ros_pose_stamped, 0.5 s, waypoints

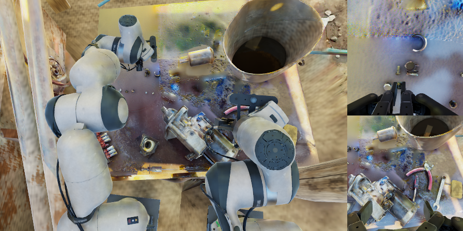R 343 -151 388, 44 1 -90, 1 -100 0, 89. L 705 271 40, 0 1 -100, -98 -19 -1, 12. Camera 94 3 1139, 32 6 -95, 11 -99 -3
right_pose: {position: {x: 0.3430, y: -0.1505, z: 0.3885}, orientation: {x: -0.974, y: -0.007, z: -0.224, w: 0.001}}
right_gripper: {position: 0.0886}
left_pose: {position: {x: 0.7053, y: 0.2713, z: 0.0403}, orientation: {x: -0.772, y: 0.635, z: 0.003, w: 0.006}}
left_gripper: {position: 0.0115}

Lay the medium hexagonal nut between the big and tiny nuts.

right_gripper: {position: 0.0887}
left_pose: {position: {x: 0.6189, y: 0.2690, z: 0.0472}, orientation: {x: -0.856, y: 0.517, z: -0.001, w: 0.001}}
left_gripper: {position: 0.0004}
